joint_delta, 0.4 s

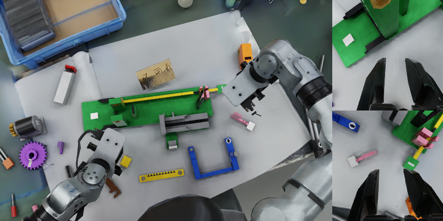R joints -86 -77 85 20 26 -19 78, 266 -218 90, -15 27 -95, 94 35 -4, 32. L joints -45 77 -44 -38 -86 50 25, 243 112 47, 48 -33 -82, -69 -72 -11, 25. Camera 155 4 824, 17 -5 -98, -30 -95 0

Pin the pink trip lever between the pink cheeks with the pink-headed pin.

R511493500507490440505501 L476529502539479547470501
